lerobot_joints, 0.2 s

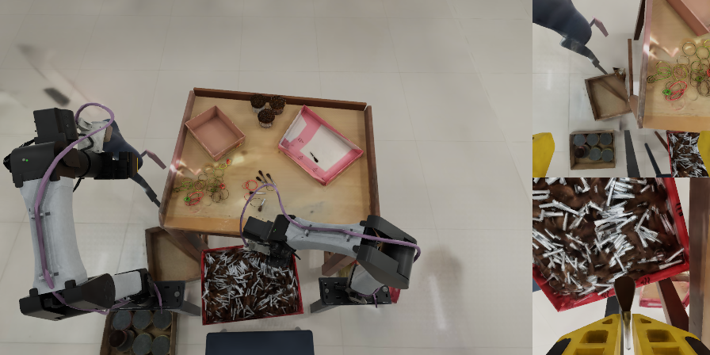R joints 66 92 52 -51 0 -7, 101 -83 30, -2 -2 -100, 96 -29 -1, 7. L joints 12 76 98 -84 7 10, 272 346 306, 47 -3 -88, -1 -100 2, 94. Camera -107 -20 970, 46 -3 -89, -2 -100 2
{"right_j1.pos": 65.9, "right_j2.pos": 91.9, "right_j3.pos": 51.9, "right_j4.pos": -51.4, "right_j5.pos": -0.2, "right_j6.pos": -7.5, "right_grip.pos": 7, "left_j1.pos": 11.7, "left_j2.pos": 76.3, "left_j3.pos": 97.8, "left_j4.pos": -84.0, "left_j5.pos": 7.0, "left_j6.pos": 10.4, "left_grip.pos": 100}

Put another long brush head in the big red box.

{"right_j1.pos": 74.7, "right_j2.pos": 98.7, "right_j3.pos": 41.3, "right_j4.pos": -32.6, "right_j5.pos": 0.0, "right_j6.pos": 2.4, "right_grip.pos": 0, "left_j1.pos": 11.7, "left_j2.pos": 76.3, "left_j3.pos": 97.8, "left_j4.pos": -84.0, "left_j5.pos": 7.0, "left_j6.pos": 10.4, "left_grip.pos": 100}
